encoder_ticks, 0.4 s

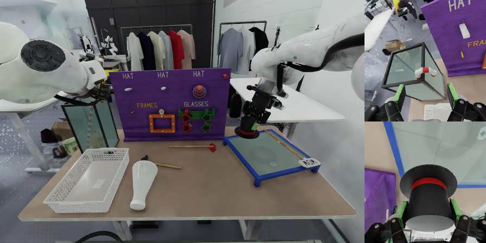R joints 20 15 -19 -100 26 107 65, 601 -314 156, -9 33 -94, -96 -30 -1, 70. L joints -36 -33 21 -140 75 142 -54, 550 358 345, 81 26 -53, 6 -93 -36, 74. Camera -74 -17 558, 88 2 -48, 1 -100 -4
2272,2214,1828,907,2341,3263,2792,70,1635,1669,2290,451,2896,3660,1432,74

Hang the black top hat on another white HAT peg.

2332,2080,1853,785,2269,3362,2839,30,1635,1669,2290,451,2896,3660,1432,74
